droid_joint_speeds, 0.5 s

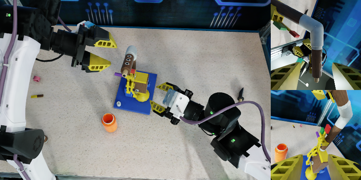R joints 36 68 42 16 -23 -30, 282 -23 267, 50 85 -17, 82 -40 41, 39. L joints -6 111 131 -93 68 -41, 348 110 372, 0 -93 -38, 40 -34 85, 50. Camera 34 34 826, 43 1 -90, 4 -100 1

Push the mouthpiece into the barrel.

[0.00, 0.00, 0.00, 0.00, 0.00, 0.00, 0.58, 0.00, 0.01, 0.01, 0.00, 0.00, 0.00, 0.46]
